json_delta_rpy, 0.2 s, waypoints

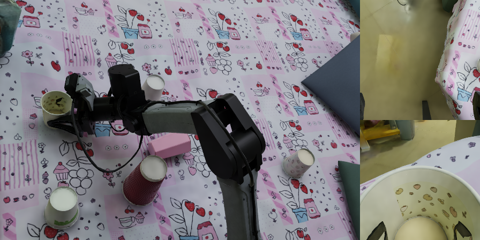R 520 -35 66, 45 81 -38, 86 -51 -6, 61. L 269 277 322, 46 1 -89, 3 -100 0, 98. Camera 76 199 846, 32 -53 -79, -50 -80 33

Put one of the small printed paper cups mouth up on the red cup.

{"right": {"position": {"x": 1.3, "y": 0.3, "z": 36.4}, "rotation": {"roll": 0.1, "pitch": -0.9, "yaw": 0.2}, "grip": 0.61}, "left": {"position": {"x": 0.1, "y": 0.0, "z": 0.2}, "rotation": {"roll": 0.0, "pitch": 0.0, "yaw": -0.1}}}
